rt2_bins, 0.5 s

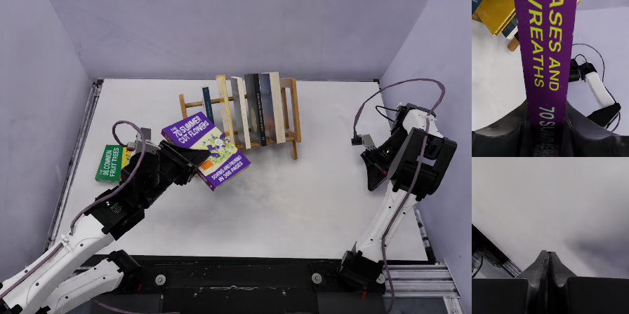R 274 -423 40, -30 44 -85, 47 -70 -53, 0. L 247 88 280, 83 -48 -27, 11 -34 93, 19. Camera -157 14 953, 51 -1 -86, -1 -100 0

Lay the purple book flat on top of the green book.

0 128 128 128 128 128 128 255 134 176 122 117 123 150 255
